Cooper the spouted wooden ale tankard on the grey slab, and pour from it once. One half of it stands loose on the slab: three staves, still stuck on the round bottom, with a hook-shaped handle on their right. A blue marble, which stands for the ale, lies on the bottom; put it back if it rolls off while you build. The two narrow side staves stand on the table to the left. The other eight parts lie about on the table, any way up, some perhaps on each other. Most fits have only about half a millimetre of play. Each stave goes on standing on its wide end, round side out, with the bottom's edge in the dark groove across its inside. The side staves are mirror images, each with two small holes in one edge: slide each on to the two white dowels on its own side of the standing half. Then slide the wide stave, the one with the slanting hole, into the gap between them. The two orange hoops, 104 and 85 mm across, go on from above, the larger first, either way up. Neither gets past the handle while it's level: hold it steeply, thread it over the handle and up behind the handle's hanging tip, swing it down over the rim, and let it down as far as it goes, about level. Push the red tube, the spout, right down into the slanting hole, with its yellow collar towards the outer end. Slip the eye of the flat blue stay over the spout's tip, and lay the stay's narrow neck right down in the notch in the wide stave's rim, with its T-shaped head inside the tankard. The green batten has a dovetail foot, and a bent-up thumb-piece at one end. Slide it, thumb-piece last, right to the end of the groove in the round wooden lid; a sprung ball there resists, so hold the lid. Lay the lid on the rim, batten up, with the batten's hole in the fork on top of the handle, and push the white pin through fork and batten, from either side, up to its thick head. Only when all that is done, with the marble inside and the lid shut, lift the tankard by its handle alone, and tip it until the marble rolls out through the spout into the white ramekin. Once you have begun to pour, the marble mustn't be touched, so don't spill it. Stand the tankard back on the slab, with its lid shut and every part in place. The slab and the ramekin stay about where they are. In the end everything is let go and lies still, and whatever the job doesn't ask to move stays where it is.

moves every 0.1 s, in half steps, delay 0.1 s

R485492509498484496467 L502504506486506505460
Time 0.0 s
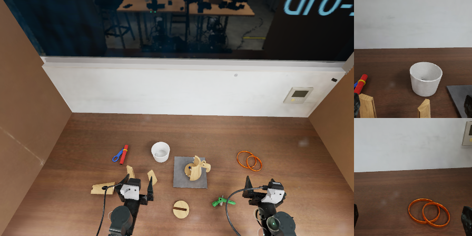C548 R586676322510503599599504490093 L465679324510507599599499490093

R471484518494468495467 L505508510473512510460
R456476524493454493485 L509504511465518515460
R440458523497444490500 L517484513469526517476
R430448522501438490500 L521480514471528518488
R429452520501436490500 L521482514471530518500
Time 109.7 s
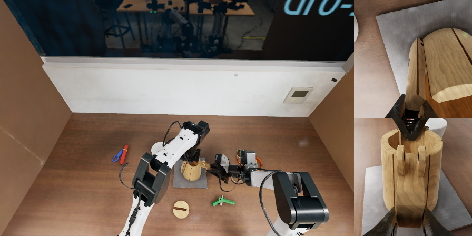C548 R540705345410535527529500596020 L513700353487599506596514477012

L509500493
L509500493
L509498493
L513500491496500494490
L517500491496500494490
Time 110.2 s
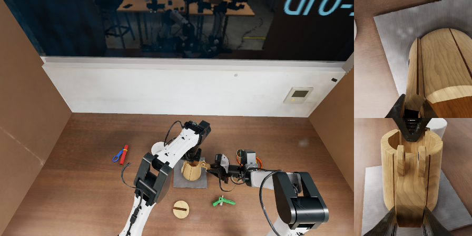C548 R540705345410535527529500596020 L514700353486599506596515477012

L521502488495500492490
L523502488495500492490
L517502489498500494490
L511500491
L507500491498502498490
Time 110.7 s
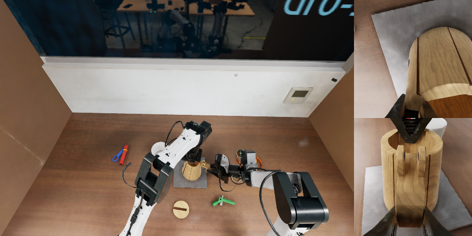C548 R541705345410535527529500596020 L515701353486599505596515478012

L503500492
L505500492
L505500492
L505500492
L505500492
L505500492
L505500492
L505500492
L503500494
L503500494
L503500494
L503500494
L503500494
L501500494
L501500494
L501500494
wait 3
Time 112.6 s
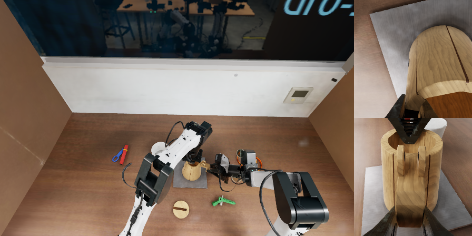C548 R541705345410535527529500596020 L515701352486599505596515477012

L500500498498500500519
L500500498498500500519
L500500502500500500514
L491498509
L489498511504498506500
L489498511504498506500
L491498511504498504500
L491498511504498504500
L495476508506498501500
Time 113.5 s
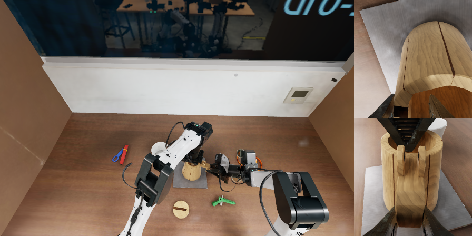C548 R541705345410535527529500596020 L517701351489599503596512476029

L499454506508498499500
L507432509512498495500
L513420513515498493500
L513436511513498493500
L511454509511498493500
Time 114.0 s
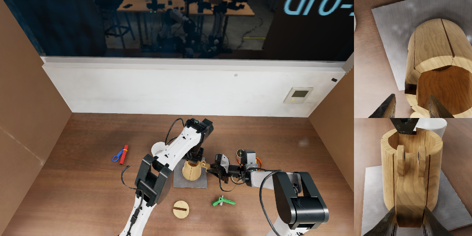C548 R541705345410535527529500596020 L516694351487599504596513476029

L510470505510498495500
L508472505510498495500
L508472505510498495500
L508472505510498495500
L508474505508498495500
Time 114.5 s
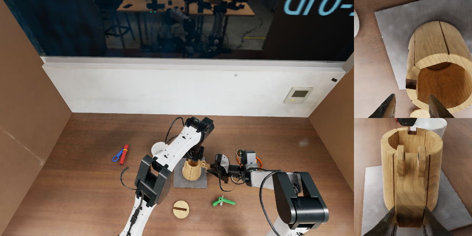C548 R541705345410535527529500596020 L516692351488599506596513476029

L506480503506498496500
L502492502
hold
L500504498
L500504498
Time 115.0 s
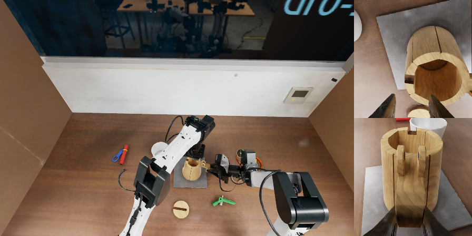C548 R541705345410535527529500596020 L517689352490599509597512477029

L500504498
L500504498
L498504498
L500504498
L498504498
L498504498
L498504498
R498500500500500500520 L498504498
R498498498500500502520 L498504498
R500498500500500502511 L498504498
R500500498498500504500
R523492490
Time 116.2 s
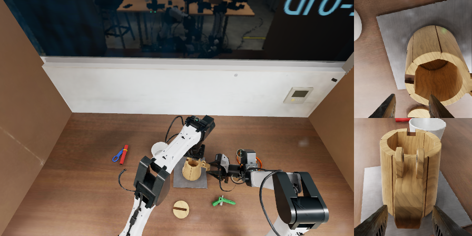C548 R540704345410534528529498596039 L517689352490599509597512478029

R548484480
R573480486498506498500
R580466501511510493500
R582468517515518487500
R584480521509524483500
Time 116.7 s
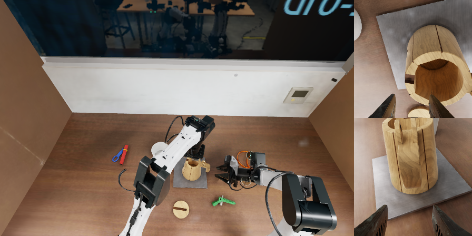C548 R552705341412538529535511593039 L517689351490599509597512478029

R566490519505522484500
R570498522498526480500
R580502521494530478500
R572500520496526480500
R576500522494528478500
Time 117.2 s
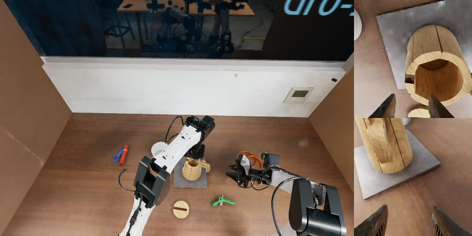C548 R566705343421546541551511585039 L517689351490599509597512478029

R582502521490532477500
R574500520492528479500
R578500520490532479480
R586502519486534479480
R576500518488530481491
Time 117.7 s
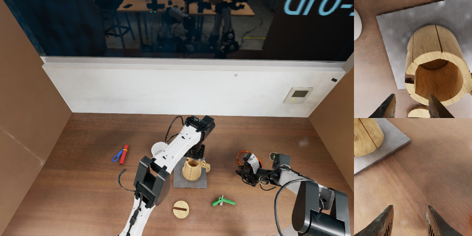C548 R579707345434557550566512574025 L517689351490599509597512478029

R580500519490530479500
R576502516488530481500
R577504514486532481500
R557502511491524485500
R549502508491520487500
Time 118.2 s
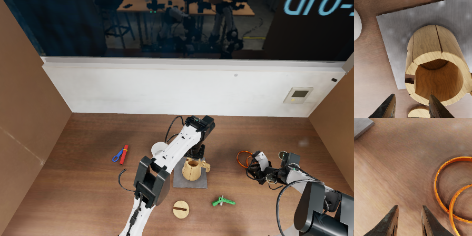C548 R591708348449566555579510561020 L517689351490599509597512478029

R547502506491518489500
R547500508493518489500
R543502508493516491500
R537504505493516491500
R537504505493514493500
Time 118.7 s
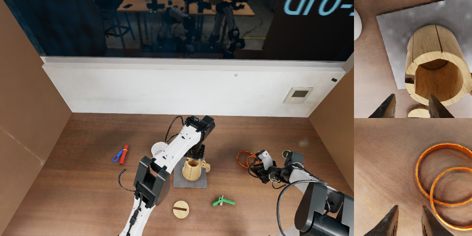C548 R597709349457571556584508553020 L517689351490599509597512478029

R535504505493514493500
R535504505493514493500
R530506503494512495500
R524506502494510495500
R520506502494508497500
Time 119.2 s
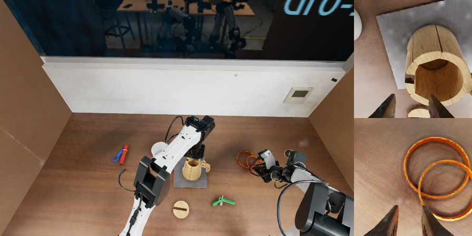C548 R601709350463573557587507549020 L517689351490599509597512478029

R516506503496506496500
R514504503496504496500
R514504501496504496500
R512504501496504498500
R510504501
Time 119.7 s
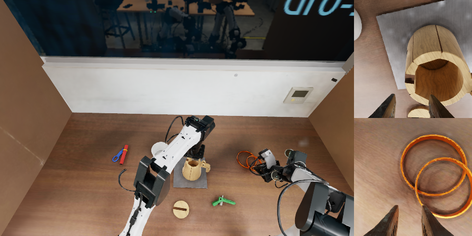C548 R602709350464574557588507547020 L517689351490599509597512478029

R508504501
R504502500
hold
hold
hold
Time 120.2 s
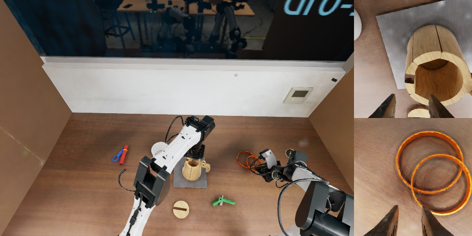C548 R603709350465575556589507546020 L517689351490599509597512477029

R493512513502500498500
R486526525
R484532525500500496500
R477532516
R479526512
R483524511
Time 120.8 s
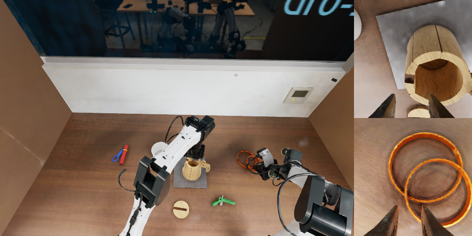C548 R603713354467575557589505545020 L517689351490599509597512477029

R481526510
R481528510
R482520505
R484520503
R484518505
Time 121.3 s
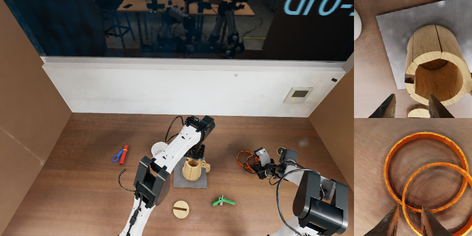C548 R602717356468575557589505545020 L517689351490599509597512477029

R484518505
R482520503
R482520505
R482520503
R484516499
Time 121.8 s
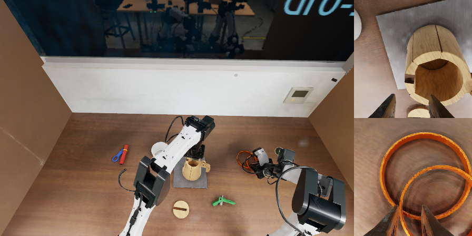C548 R601719358468575557589504545020 L517689351490599509597512477029

R486512497
R486510497
R486508497
R486510497
R486510497
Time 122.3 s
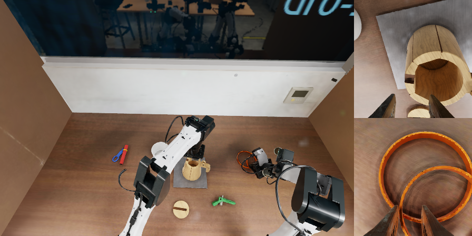C548 R601720359468575557589504544020 L517689351490599509597512477029

R488510495
R491508493
R495508490
R498506494
R498502496
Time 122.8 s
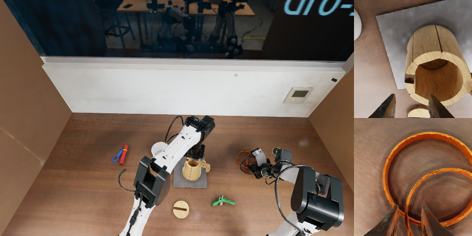C548 R599721358467576557589505545020 L517689351490599509597512477029

hold
hold
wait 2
R500498500502500500480
R500498502502500500480
hold
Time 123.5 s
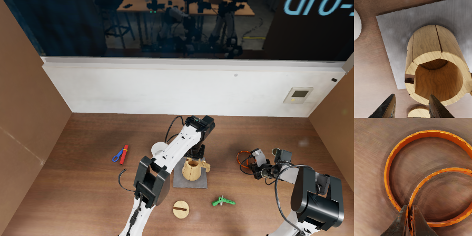C548 R599721358467575557589504546004 L517689351490599509597512477029

hold
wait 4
R502480496
R503460494498500500497
R522462470493500493497
R541464460493500483497
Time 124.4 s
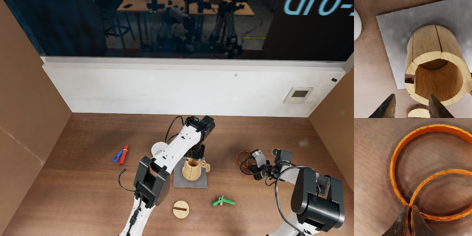C548 R598721356466577554589507545003 L517689351490599509597512477029

R544468474498500480497
R550478474500498478497
R546488470498498480497
R543494464496498480497
R537494467497498482497
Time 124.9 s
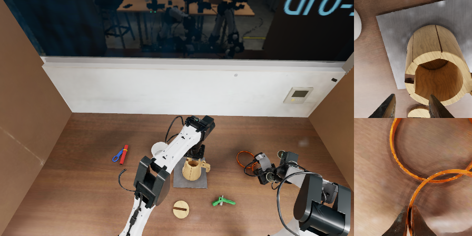C548 R603720348472583548589505544003 L517689351490599509597512477029

R528490478499496486497
R523496486499496490497
R519500492501498492497
R517504493501498492497
R515508491501500494497
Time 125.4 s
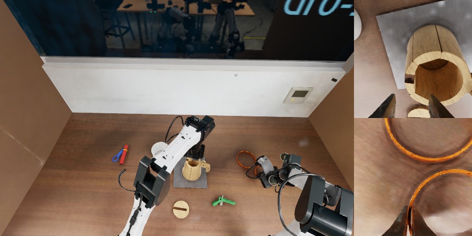C548 R606721344475586545589502545003 L517689351490599509597512477029

R517508493501500494497
R516510495
R514514497
R512514497
R509512493
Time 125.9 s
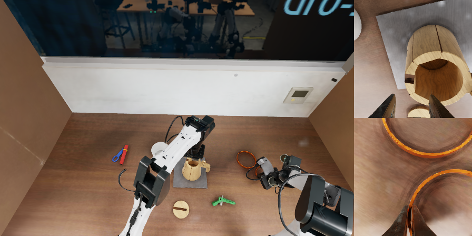C548 R607722344477586546589499545003 L517689351490599509597512477029

R510508495
R512504497
R512504497
R512504497
R508504497
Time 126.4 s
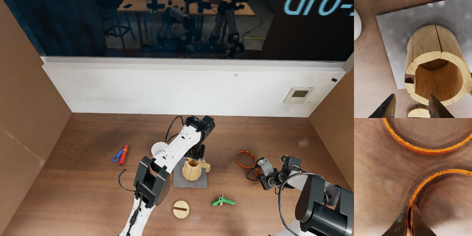C548 R607723343477586546589500545003 L517689351490599509597512477029

R506502499
hold
hold
hold
hold
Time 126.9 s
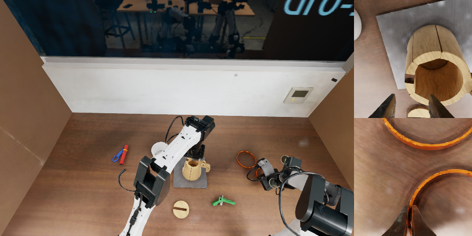C548 R608724343478586545589499546003 L517689351490599509597512477029

R500498502500500500515 L474490506506500498500
R500496502500500500515 L447480514511500493500
R500496502500500500511 L425462520517500491500
R500496502 L441452519515500491500
R500496502 L445452519515502491500
R500496502 L441462519515502491500
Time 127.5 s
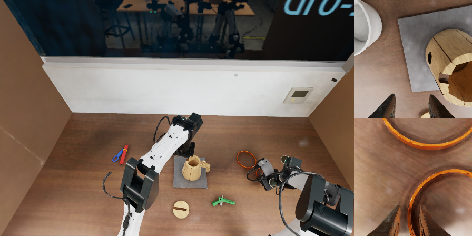C548 R608724343478586545589499546017 L506687354493599514598510480029

R500494502 L431464518517502491500
R500494502 L447466514513502493500
R500494504 L449462514513504493500
R500492504 L443464517515504491500
R500494504 L433460520517504491500
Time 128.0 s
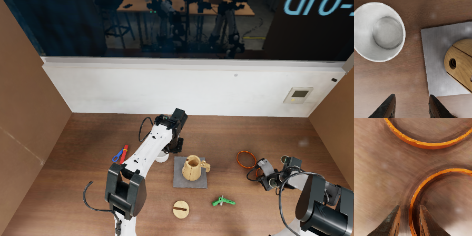C548 R608724342478587545589500546017 L495683357498597522598507481029

R500494504 L447464514515502493500
R502482496 L451462514515504493500
R505472490 L445466515515504491500
R509460487 L433460520517504489500
R512464497508500495500 L451466514513504491500
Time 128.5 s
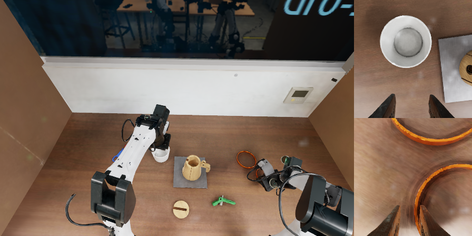C548 R608723340477588542589502545017 L481678361502595531599503484029

R510458499508500495500 L482476505510506495500
R504456496506502498500 L506486499506508496500
R483456517506510498500 L508490499504506498500
R466462545508518499500 L508488501504504498500
R458474550504522502500 L506486501506504498500
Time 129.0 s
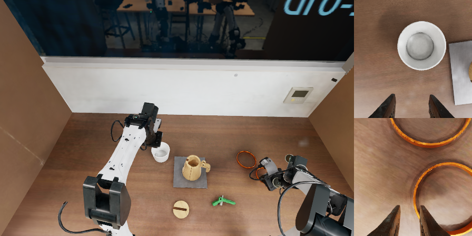C548 R607716341479587545590499544017 L475676362504594534599502483029

R452480554502526504500 L506486501506502498500
R455480556504530502500 L504490500
R455480558504530502500 L502496498
R471486539502526504500
R479490534500526504500 L502504500
